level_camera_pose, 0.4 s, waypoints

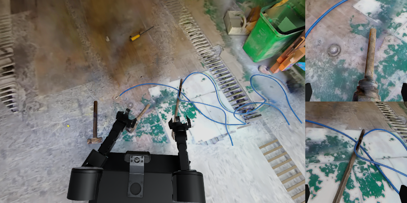R 206 1129 422, 6 40 91, 96 -28 6, 99. L -149 1185 459, 29 65 71, 90 7 -43, 99. Camera 1406, 2 90 44, 100 -2 0
R551782355506540591596472506099 L463796365529565571590507457099

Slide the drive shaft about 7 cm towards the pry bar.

L467817359524590535583500444099
